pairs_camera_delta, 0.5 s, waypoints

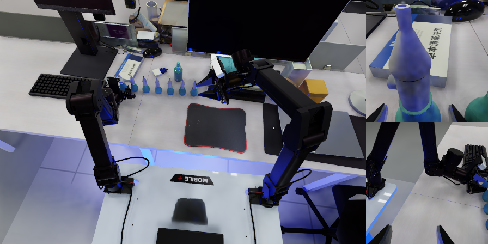R 63 -118 721, -96 26 11, -18 -85 49, 40. L -309 -182 1009, 9 -70 71, 100 9 -4, 54. Camera 819, 1 -49 -87

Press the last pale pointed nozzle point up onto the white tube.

R: position x=-1 y=-1 z=-5 rotation rx=+0.3 ry=-1.6 rz=+0.2 grip=+1 | L: position x=-3 y=+9 z=-6 rotation rx=-0.6 ry=-0.5 rz=-0.6 grip=+1
